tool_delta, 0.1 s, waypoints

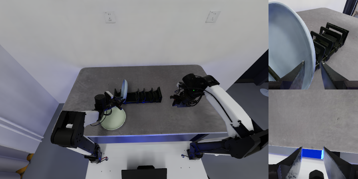R 247 583 353, -30 95 10, 95 31 -3, 29. L -95 664 464, 72 29 63, 68 -13 -72, 25. Camera 799, -1 77 64, 100 2 0

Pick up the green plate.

R501500501500500500501 L495494479500500499501
